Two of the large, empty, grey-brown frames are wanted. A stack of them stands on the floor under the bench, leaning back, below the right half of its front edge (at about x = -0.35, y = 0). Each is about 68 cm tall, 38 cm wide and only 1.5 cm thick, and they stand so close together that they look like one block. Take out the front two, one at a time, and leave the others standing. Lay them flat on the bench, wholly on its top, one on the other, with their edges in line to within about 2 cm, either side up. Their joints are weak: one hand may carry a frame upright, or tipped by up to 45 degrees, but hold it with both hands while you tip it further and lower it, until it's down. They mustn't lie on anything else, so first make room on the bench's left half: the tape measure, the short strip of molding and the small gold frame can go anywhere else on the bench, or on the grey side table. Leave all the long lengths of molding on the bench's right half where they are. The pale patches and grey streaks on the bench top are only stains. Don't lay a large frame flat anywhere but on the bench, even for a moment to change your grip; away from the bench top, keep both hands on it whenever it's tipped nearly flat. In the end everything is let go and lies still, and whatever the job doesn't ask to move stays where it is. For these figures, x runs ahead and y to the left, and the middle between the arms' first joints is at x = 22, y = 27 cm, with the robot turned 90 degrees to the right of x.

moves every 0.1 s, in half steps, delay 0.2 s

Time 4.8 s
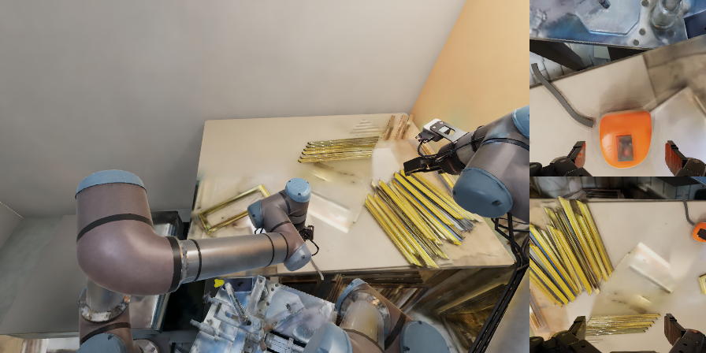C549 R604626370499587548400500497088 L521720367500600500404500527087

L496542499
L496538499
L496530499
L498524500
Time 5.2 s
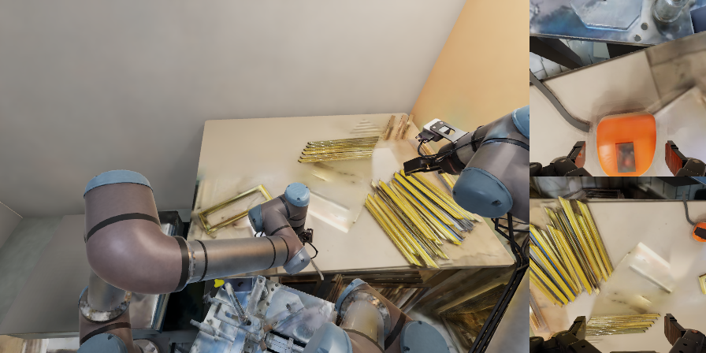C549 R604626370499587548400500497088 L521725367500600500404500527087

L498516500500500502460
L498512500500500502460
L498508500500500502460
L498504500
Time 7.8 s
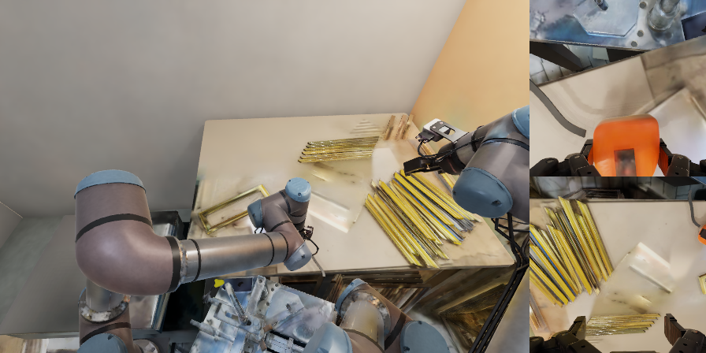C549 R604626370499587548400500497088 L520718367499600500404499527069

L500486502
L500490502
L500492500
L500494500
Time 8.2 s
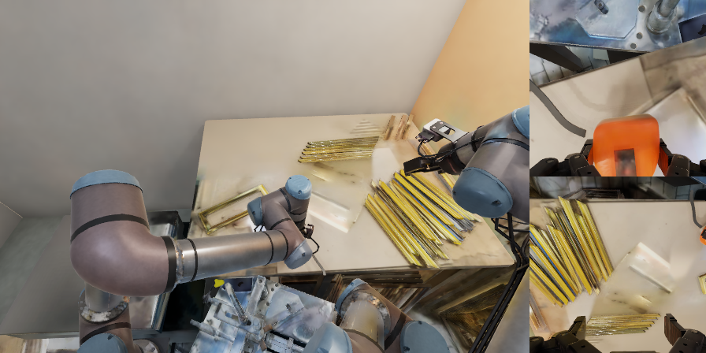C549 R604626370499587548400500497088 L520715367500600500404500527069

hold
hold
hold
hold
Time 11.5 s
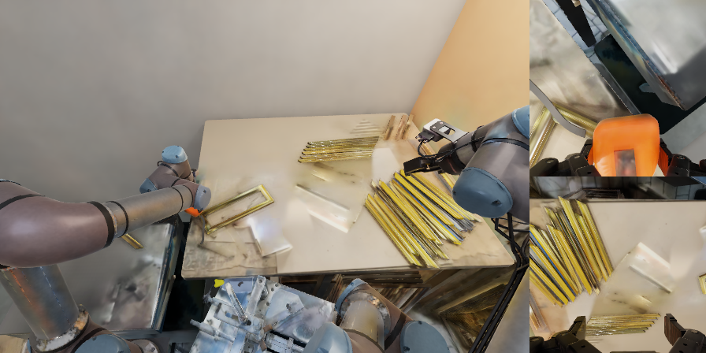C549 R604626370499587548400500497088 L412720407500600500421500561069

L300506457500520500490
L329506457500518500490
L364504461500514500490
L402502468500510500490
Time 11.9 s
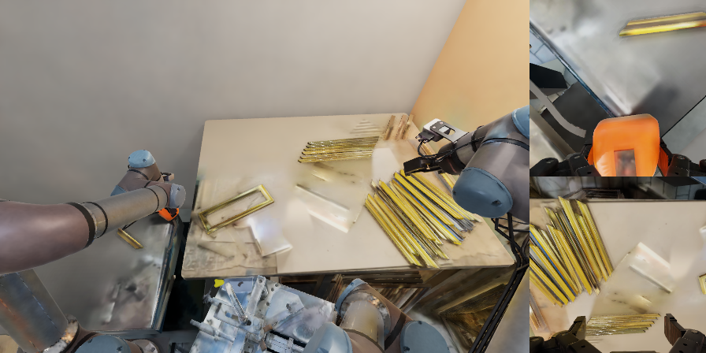C549 R604626370499587548400500497088 L386721403500600500427500568069

L438500480500506500490
L463498488
L481498495
L490496498
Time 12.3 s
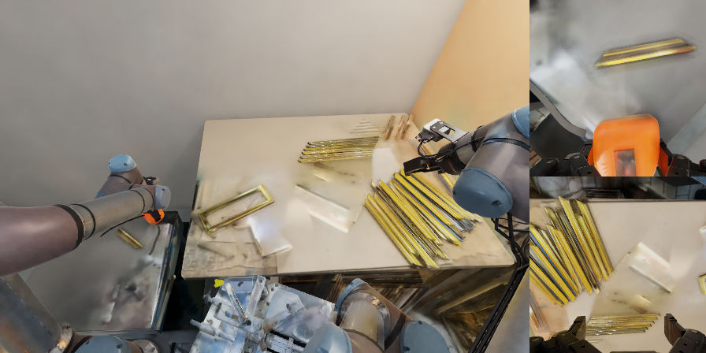C549 R604626370499587548400500497088 L375722399500600499429501571069

L494496499
L498496500
hold
hold
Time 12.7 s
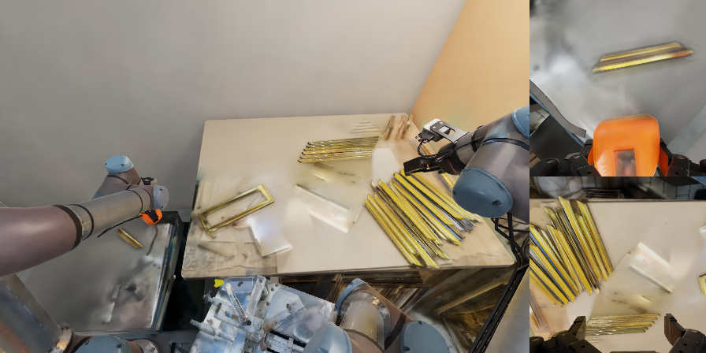C549 R604626370499587548400500497088 L374722399500600499430501571069

hold
L500506500
L500510500
L500522500
L500532500
L500540500
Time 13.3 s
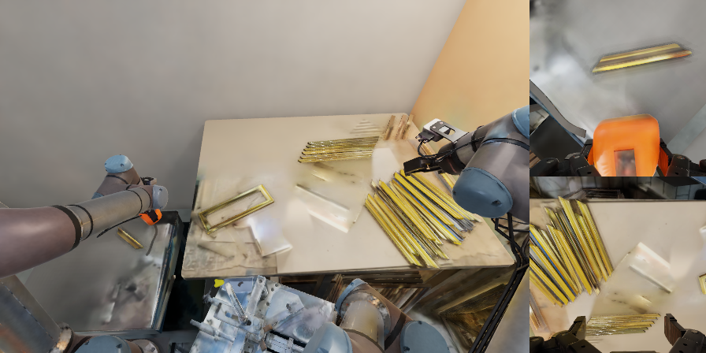C549 R604626370499587548400500497088 L374721399500600500430500571069

L500544500
L500546500
L500546500
L500548500
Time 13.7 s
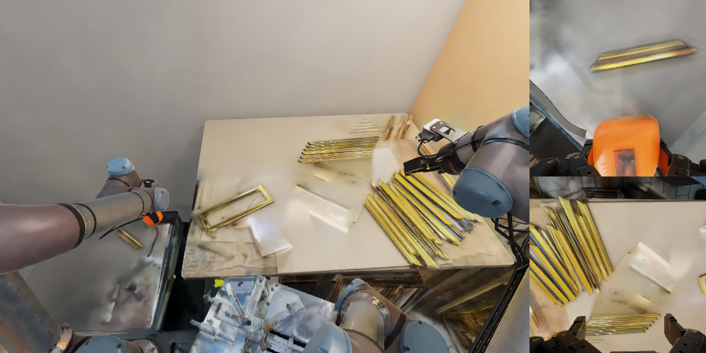C549 R604626370499587548400500497088 L373726399500600500430500571069

L500548500
L500548500
L500546500
L500542500
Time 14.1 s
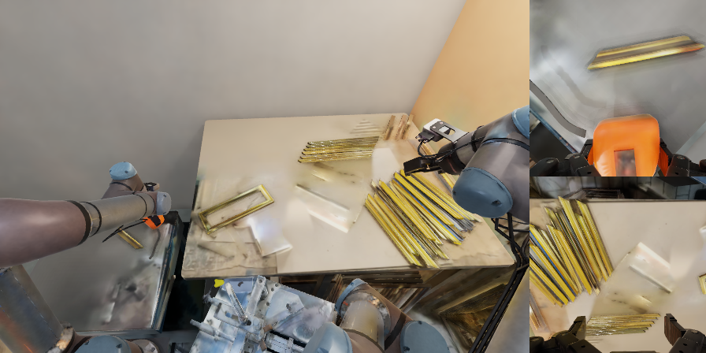C549 R604626370499587548400500497088 L373730399500600500430500571069

L500538500
L502530500
L502524500
L502516500500500500518
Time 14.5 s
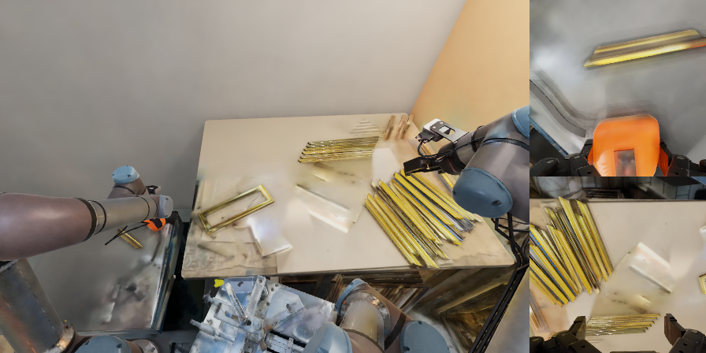C549 R604626370499587548400500497088 L373735399500600500430500571069

L502512500500500500518
L502508500500500500518
L500506500500500500518
L500504500500500500516
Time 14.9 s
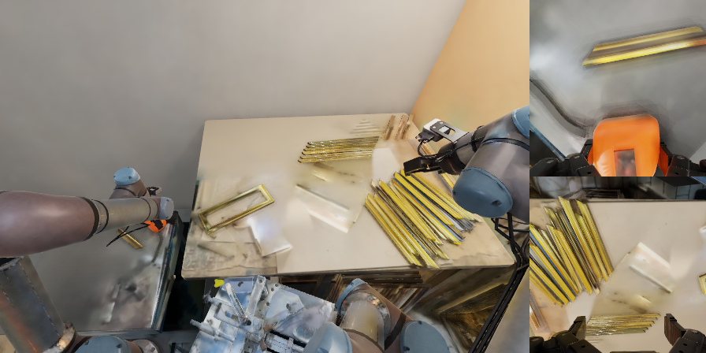C549 R604626370499587548400500497088 L373737399500600500430500571071

L500504498
hold
hold
hold
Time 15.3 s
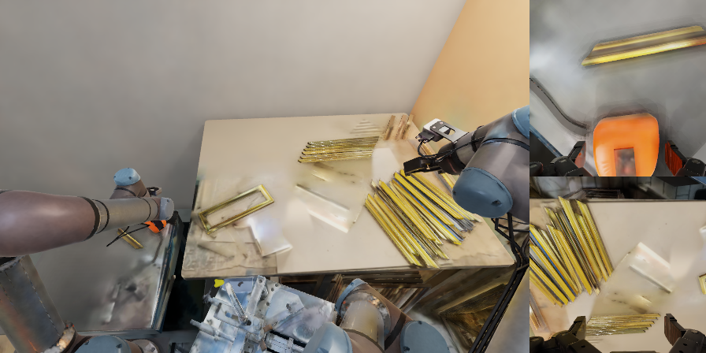C549 R604626370499587548400500497088 L373737399500600500430500571087

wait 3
L502494502
L502490502
L502480500
L500470502
L500462502
L500458502
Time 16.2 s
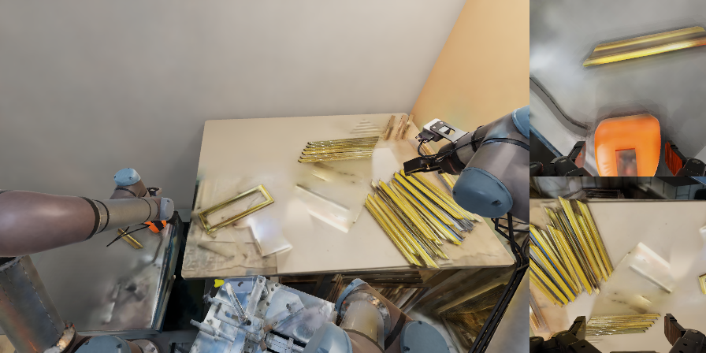C549 R604626370499587548400500497088 L374737398500600499430500571087

L500456502
L500454502
L500454502
L500454502
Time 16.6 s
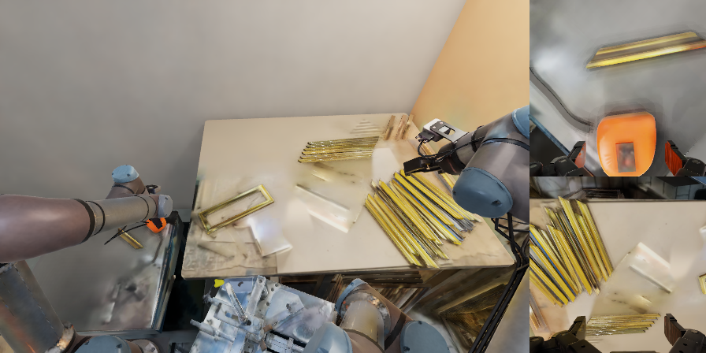C549 R604626370499587548400500497088 L374732398500600499430500571087

L500454502
L500454502
L500458502
L500464502
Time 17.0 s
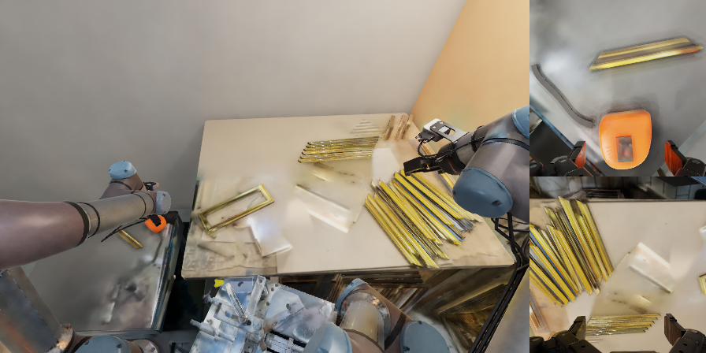C549 R604626370499587548400500497088 L374728398500600499430500571087

L500474502
L500482502
L500488502
L500492502
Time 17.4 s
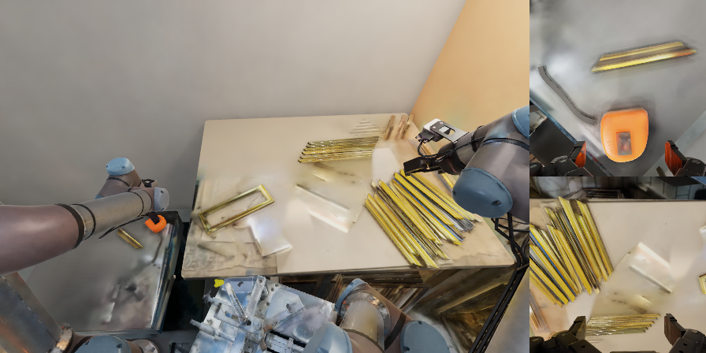C549 R604626370499587548400500497088 L374724399500600499430500571087

L500496502
hold
hold
hold
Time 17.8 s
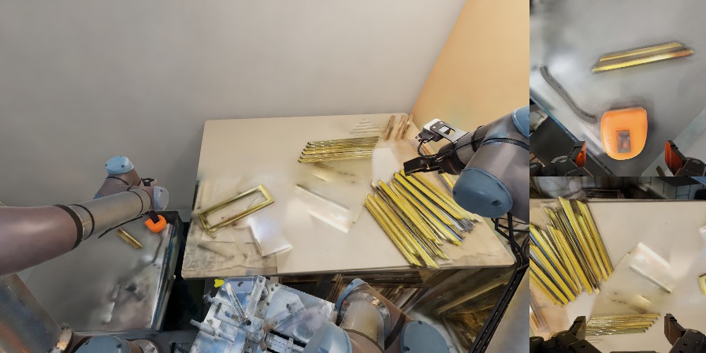C549 R604626370499587548400500497088 L374722399500600500430500571087

hold
L519498507500502500500
L571492527500508500500
L650480552500514500500
L742470568500522500500
L716476556500518500500
L780468550500524500500
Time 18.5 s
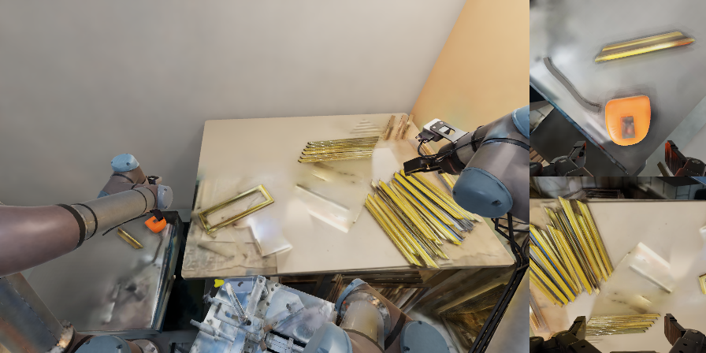C549 R604626370499587548400500497088 L384721403500600500432500574087

L714476531500518500500
L774468519498522500500
L711476507498516500500
L765470489498520500500
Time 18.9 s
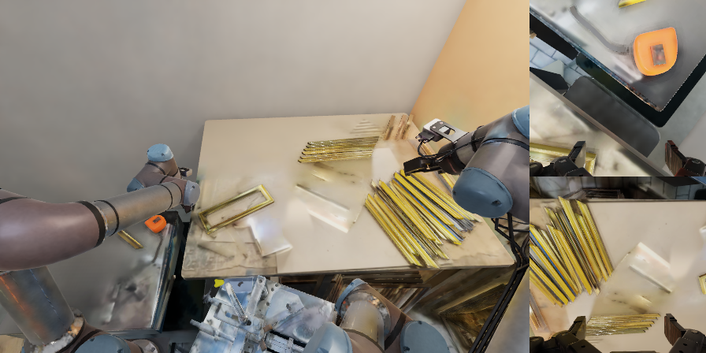C549 R604626370499587548400500497088 L414717409500600501439500579087

L703478485498516500500
L738472468500518500500
L736472454500520500500
L710476454500516502500
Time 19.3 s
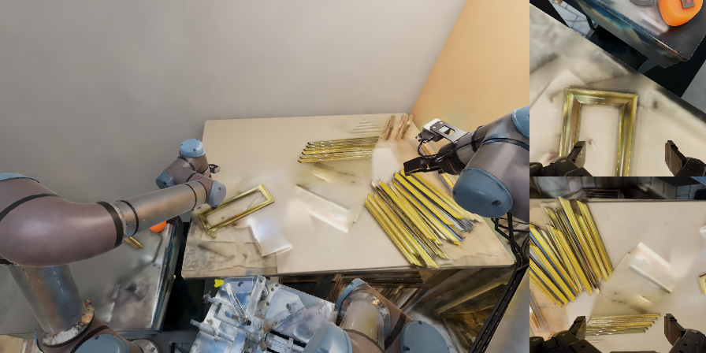C549 R604626370499587548400500497088 L439714409500600500444500583087

L652484461500512502500
L595492472500508502500
L551498484
L524500492
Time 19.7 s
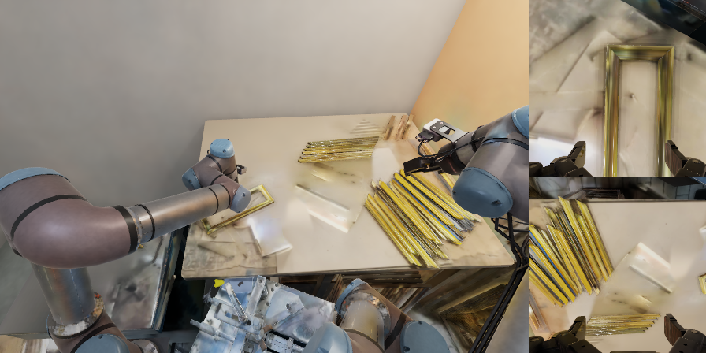C549 R604626370499587548400500497088 L465710404500600500451500587087

L511502496
L505502497
L502502498
hold
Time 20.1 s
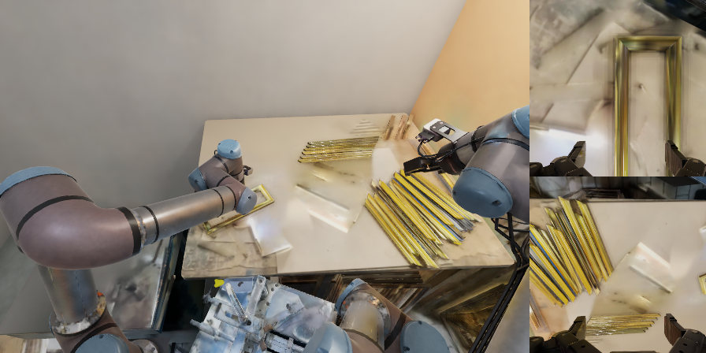C549 R604626370499587548400500497088 L468710403500600500452500587087

hold
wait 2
L498506500500500500467
L498510500500500500467
L500522502500498500467
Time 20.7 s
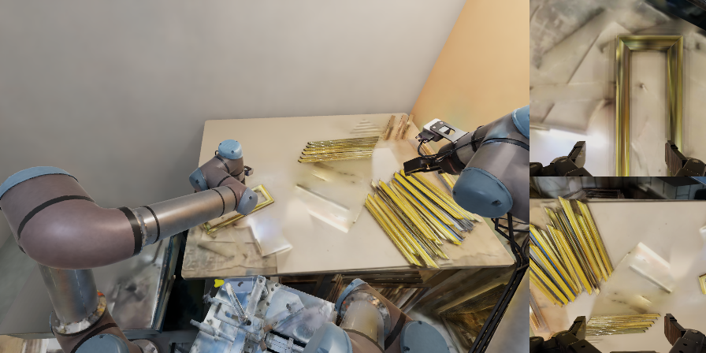C549 R604626370499587548400500497088 L468710403500600500452500588087

L500530502
L500538502500498500480
L500542500
L500544500
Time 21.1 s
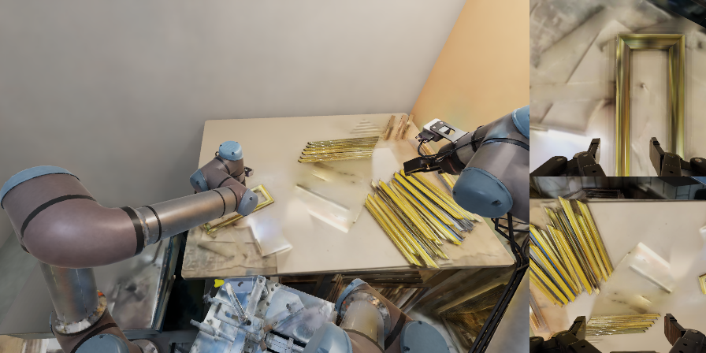C549 R604626370499587548400500497088 L468713403499600500451500587054

L500546500
L500546500
L502546502
L502546500
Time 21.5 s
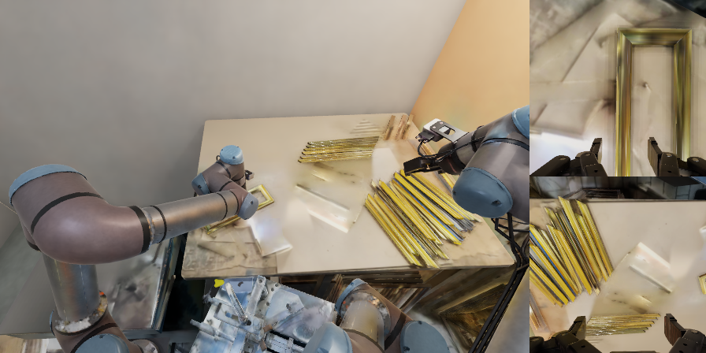C549 R604626370499587548400500497088 L468717403499600500451500587054

L502546500
L500546500
L500546500
L500540500
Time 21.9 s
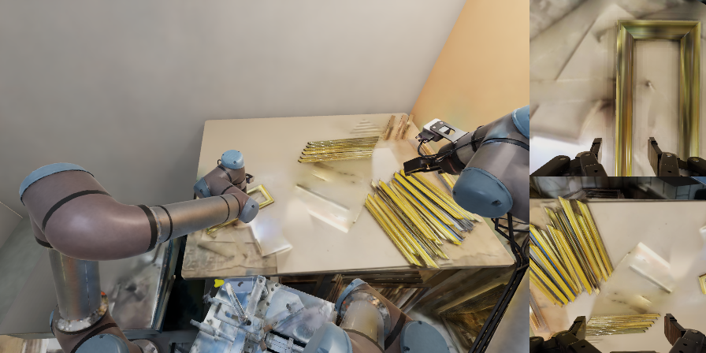C549 R604626370499587548400500497088 L469723403499600500451500587054

L500536500
L500528500
L500522500
L500514500500500498460
